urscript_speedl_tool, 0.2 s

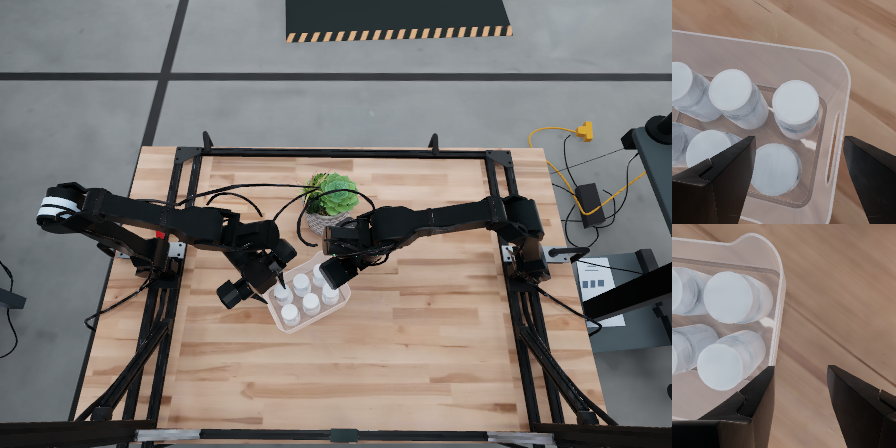R 44 923 321, -24 97 7, 79 15 59, 27. L -135 921 254, 42 81 -40, -76 7 -65, 47. Camera 1046, 1 91 42, 100 -1 0

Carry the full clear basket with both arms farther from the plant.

speedl(in_tool([0.004, -0.021, 0.012, -0.03, -0.03, 0.14]), a=5) # right
rq_move(173) # right
speedl(in_tool([-0.007, 0.028, 0.004, -0.06, 0.09, 0.23]), a=5) # left
rq_move(108) # left
